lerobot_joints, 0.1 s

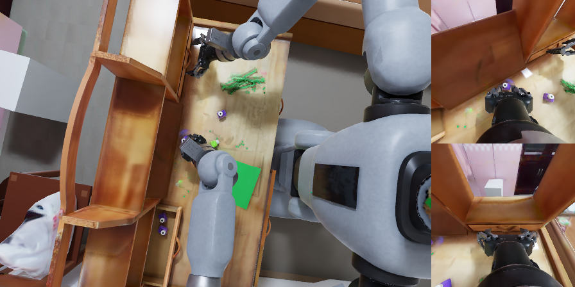R joints 5 12 -85 117 98 -1 40, 454 -356 42, 66 -5 -75, -7 -100 0, 102. L joints -8 -66 80 -105 -119 17 -54, 433 -71 29, 41 -27 -87, -55 -83 0, 31. Camera 321 -28 992, 0 -4 -100, -99 -11 0
{"right_j1.pos": 4.9, "right_j2.pos": 12.3, "right_j3.pos": -85.0, "right_j4.pos": 116.9, "right_j5.pos": 98.4, "right_j6.pos": -0.7, "right_j7.pos": 39.8, "right_grip.pos": 100, "left_j1.pos": -8.0, "left_j2.pos": -65.8, "left_j3.pos": 80.3, "left_j4.pos": -105.2, "left_j5.pos": -119.2, "left_j6.pos": 17.0, "left_j7.pos": -54.0, "left_grip.pos": 30}

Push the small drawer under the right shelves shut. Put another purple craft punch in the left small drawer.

{"right_j1.pos": 7.8, "right_j2.pos": 8.4, "right_j3.pos": -84.0, "right_j4.pos": 122.5, "right_j5.pos": 99.4, "right_j6.pos": -9.4, "right_j7.pos": 41.4, "right_grip.pos": 59, "left_j1.pos": -12.0, "left_j2.pos": -59.9, "left_j3.pos": 77.1, "left_j4.pos": -112.0, "left_j5.pos": -126.5, "left_j6.pos": 17.0, "left_j7.pos": -59.6, "left_grip.pos": 18}
